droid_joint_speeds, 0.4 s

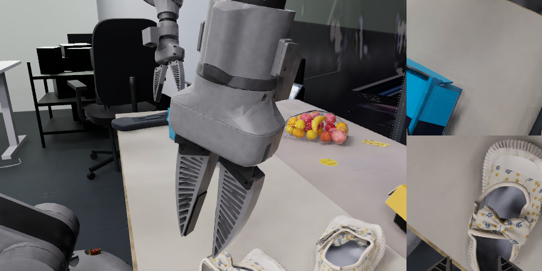R joints 89 -58 -155 -95 58 -58 60, 418 -406 133, -15 10 -98, 68 -71 -18, 35. L joints -80 73 154 -80 -16 -57 -58, 417 331 115, -4 -45 -89, -66 68 -32, 103. Camera 372 -697 358, 14 93 -35, 99 -15 0

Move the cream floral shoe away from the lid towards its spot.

[0.00, 0.00, -0.01, 0.00, 0.01, 0.00, -0.01, 0.70, -0.19, -0.09, 0.11, -0.24, 0.44, -0.05, -0.06, 0.13]
